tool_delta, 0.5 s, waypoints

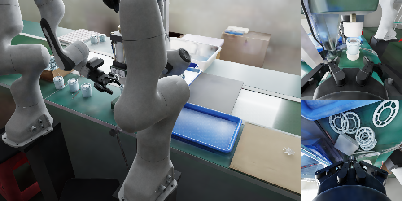R -5 675 1044, -44 82 38, -65 0 -76, 1. L -184 667 1086, 82 37 -44, -48 2 -88, 80. Camera 744, 0 57 82, 100 1 0

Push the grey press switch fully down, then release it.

R500500500500500500499 L508509494499500498499
